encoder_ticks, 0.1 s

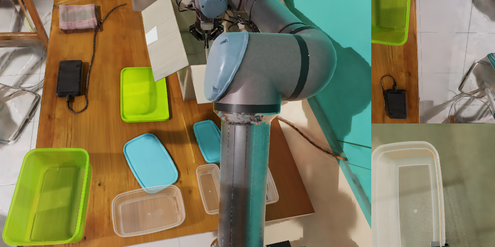R joints 83 -39 56 -106 -99 8, 804 -312 48, -4 -16 -99, 23 96 -16, 3. L joints 73 -127 113 -103 -81 -15, 371 370 413, 49 0 -87, -1 100 0, 88. Camera 65 -7 758, 48 -19 -86, -19 -98 10
2995,1606,2685,845,918,2134,3,2877,603,3331,872,1121,1880,88

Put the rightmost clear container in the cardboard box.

2995,1608,2688,841,919,2134,0,2877,603,3331,872,1121,1880,88
